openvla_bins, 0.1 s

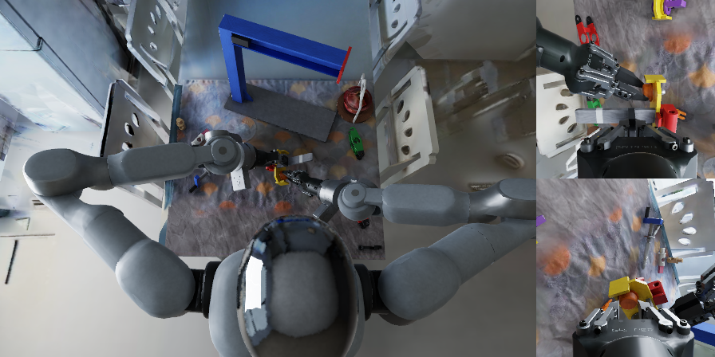R 59 -9 1135, -58 -24 78, -52 -62 -59, 27. L 48 -54 1099, 57 1 82, -81 17 56, 10. Camera 1217, -1 -31 -95

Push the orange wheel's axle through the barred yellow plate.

128 128 128 128 128 128 0 128 128 128 128 128 128 0
